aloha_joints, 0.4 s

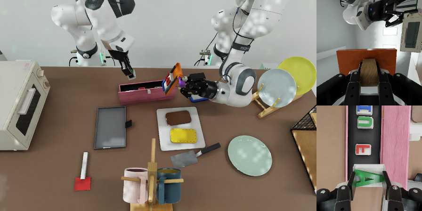R joints 6 -25 24 -143 29 126 -85, 349 -125 181, -3 28 -96, 98 18 2, 42. L joints 16 16 -29 -135 -107 82 -117, 480 74 262, 6 -92 38, 5 -38 -92, 25. Camera 1059 -28 894, -59 3 -81, 2 100 3
[0.276, 0.283, -0.514, -2.348, -1.859, 1.438, -2.040, 0.28, 0.112, -0.439, 0.425, -2.503, 0.509, 2.195, -1.488, 0.47]

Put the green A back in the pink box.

[0.276, 0.283, -0.513, -2.348, -1.859, 1.438, -2.040, 0.00, 0.057, -0.435, 0.561, -2.596, 0.320, 2.276, -1.337, 0.02]
